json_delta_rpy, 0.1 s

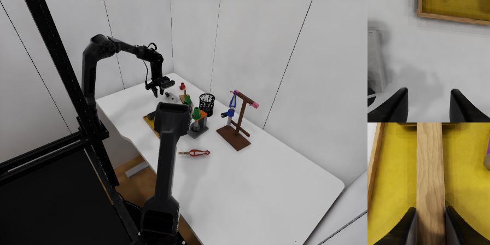R 287 112 21, 0 68 -74, 100 0 -1, 22. L 376 312 80, 2 4 -100, -100 -3 -2, 31. Camera -83 -512 696, 46 59 -67, 79 -61 0

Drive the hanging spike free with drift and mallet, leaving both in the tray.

{"right": {"position": {"x": 0.2, "y": 0.1, "z": 0.4}, "grip": 0.37}, "left": {"grip": 0.56}}
